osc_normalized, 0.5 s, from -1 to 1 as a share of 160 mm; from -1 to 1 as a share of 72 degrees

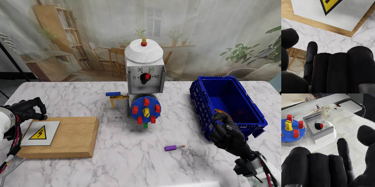R 395 -255 248, 11 51 85, -85 -40 35, 25, tips -15 -140 196, -4 -166 190, -30 -138 95, -13 -136 83, 2 -128 80. L 502 393 129, 21 -57 -79, 75 61 -25, 25, tips -32 151 185, -22 173 181, -29 139 86, -18 136 76, 1 130 70. Camera 166 -11 624, 68 0 -73, 0 -100 0

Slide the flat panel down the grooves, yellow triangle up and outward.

[0.000, 0.000, 0.000, 0.000, 0.000, 0.000, 0.37, 0.000, 0.000, 0.000, 0.000, 0.000, 0.000, 0.000, 0.000, 0.000, 0.000, 0.000, 0.000, 0.000, 0.000, 0.000, -0.021, 0.026, -0.174, -0.084, 0.096, 0.095, 0.40, 0.000, 0.000, 0.000, 0.000, 0.000, 0.000, 0.000, 0.000, 0.000, 0.000, 0.000, 0.000, 0.000, 0.000, 0.000]
